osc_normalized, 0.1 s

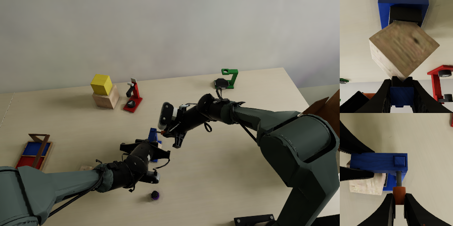R 347 -55 104, 14 55 -82, 97 -25 0, 14. L 315 7 94, 69 -19 -70, 27 96 1, 21. Camera 4 -34 723, 57 -5 -82, -9 -100 0

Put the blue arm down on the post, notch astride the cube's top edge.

[0.002, 0.018, -0.002, 0.000, 0.000, 0.000, 1.00, 0.001, -0.004, 0.003, 0.000, 0.000, 0.000, 0.83]
